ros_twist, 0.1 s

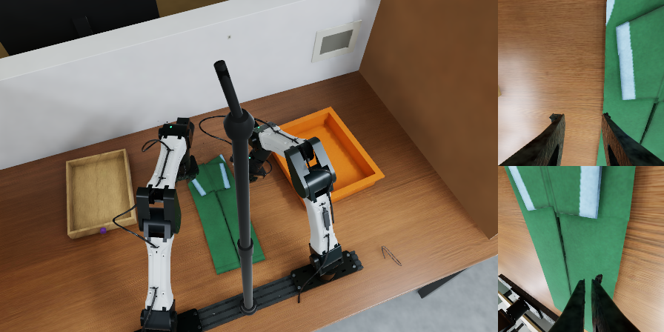R 360 -101 70, -8 53 -85, -7 -85 -52, 5. L 418 79 97, -1 13 -99, 0 -99 -13, 34. Camera -263 95 1187, 51 -19 -84, -35 -94 0

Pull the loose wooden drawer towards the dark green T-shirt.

right_twist: {linear: {x: 0.032, y: -0.001, z: 0.034}, angular: {x: 0.00, y: -0.04, z: -0.18}}
right_gripper: {position: 0.005}
left_twist: {linear: {x: 0.031, y: 0.076, z: -0.004}, angular: {x: -0.04, y: 0.00, z: 0.00}}
left_gripper: {position: 0.035}
